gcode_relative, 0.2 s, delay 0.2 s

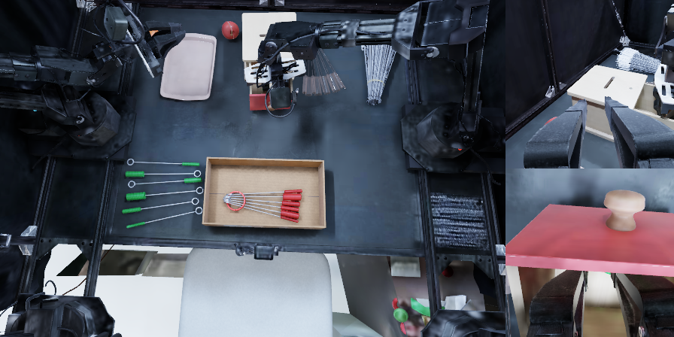R 116 -17 39, -5 -3 -100, -19 98 -2, 16. L 163 213 220, 54 -84 -4, -84 -54 1, 16. Camera -312 20 831, 25 2 -97, 4 -100 -1

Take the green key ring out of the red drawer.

T1 G91 G1 X-0.3 Y-0.1 Z0.1 A0.0 B0.0 C0.0 S15.6
T2 G91 G1 X0.0 Y0.0 Z0.0 A0.0 B0.0 C0.0 S16.7
